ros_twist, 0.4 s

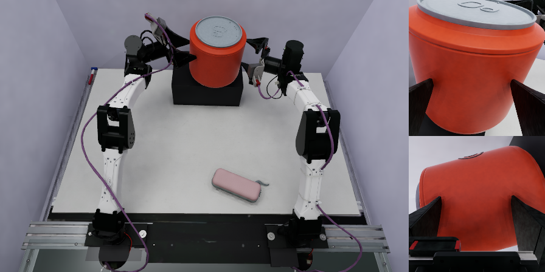R 617 -133 259, 41 91 -8, -25 3 -97, 93. L 597 76 293, 28 -94 20, -96 -26 11, 93. Camera -162 32 942, 51 -2 -86, 1 -100 3

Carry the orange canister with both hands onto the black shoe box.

right_twist: {linear: {x: -0.002, y: 0.001, z: -0.044}, angular: {x: -0.01, y: 0.07, z: 0.00}}
right_gripper: {position: 0.093}
left_twist: {linear: {x: -0.001, y: -0.004, z: -0.044}, angular: {x: 0.01, y: 0.06, z: -0.01}}
left_gripper: {position: 0.093}
